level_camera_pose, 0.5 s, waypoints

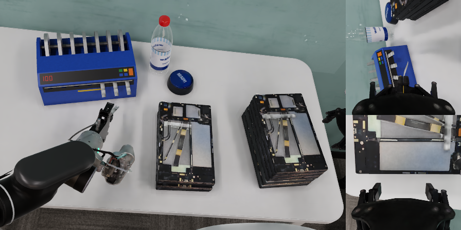R 539 775 464, -21 98 1, -13 -3 99, 70. L -60 811 487, 21 53 82, -14 85 -51, 1. Camera 932, 11 84 53, 99 -13 0
R635694366479598501487497599070 L485703372521553582486585449001

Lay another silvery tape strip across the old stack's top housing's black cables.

R635694366480598501487497599070 L498692376565555552455583468000
